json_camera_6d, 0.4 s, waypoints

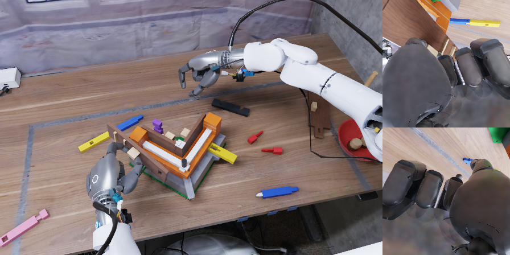R -12 -116 938, -41 68 61, 51 72 -46, 26, tips -31 -140 247, -30 -175 249, -8 -135 151, 11 -139 143, 32 -146 135. L -152 73 785, 37 -24 90, -80 -57 18, 24, tips -21 150 239, -20 182 240, 0 141 147, 18 144 139, 35 150 128. Camera 883, 0 -56 -83
{"right": {"position": [-0.012, -0.116, 0.938], "rotation": [0.755, -0.120, 0.645, 0.511, 0.725, -0.463], "gripper": 0.026, "thumb": [-0.031, -0.140, 0.247], "index": [-0.030, -0.175, 0.249], "middle": [-0.008, -0.135, 0.151], "ring": [0.011, -0.139, 0.143], "little": [0.032, -0.146, 0.135]}, "left": {"position": [-0.152, 0.073, 0.785], "rotation": [-0.464, 0.786, 0.408, -0.804, -0.567, 0.179], "gripper": 0.024, "thumb": [-0.021, 0.150, 0.239], "index": [-0.020, 0.182, 0.240], "middle": [0.000, 0.141, 0.147], "ring": [0.018, 0.144, 0.139], "little": [0.035, 0.150, 0.128]}}

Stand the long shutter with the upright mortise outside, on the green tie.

{"right": {"position": [-0.012, -0.116, 0.938], "rotation": [0.755, -0.121, 0.645, 0.511, 0.725, -0.462], "gripper": 0.028, "thumb": [-0.031, -0.140, 0.247], "index": [-0.030, -0.175, 0.249], "middle": [-0.008, -0.135, 0.151], "ring": [0.011, -0.139, 0.143], "little": [0.032, -0.146, 0.135]}, "left": {"position": [-0.113, 0.094, 0.798], "rotation": [-0.325, 0.869, 0.375, -0.858, -0.437, 0.270], "gripper": 0.000, "thumb": [-0.021, 0.150, 0.239], "index": [-0.020, 0.182, 0.240], "middle": [0.000, 0.141, 0.147], "ring": [0.018, 0.145, 0.138], "little": [0.035, 0.150, 0.128]}}
